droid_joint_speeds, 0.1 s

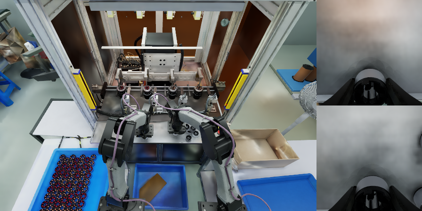R joints 29 127 94 -51 4 27, 395 -25 39, 14 -1 -99, 4 -100 2, 34. L joints -12 112 69 -39 -2 -14, 367 157 35, 15 1 -99, 3 -100 0, 34. Camera -103 60 876, 64 3 -77, 5 -100 0

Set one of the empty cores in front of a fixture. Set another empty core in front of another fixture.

[0.01, 0.02, -0.07, 0.09, 0.00, 0.01, 0.70, 0.00, 0.05, -0.04, 0.09, 0.00, 0.01, 0.70]
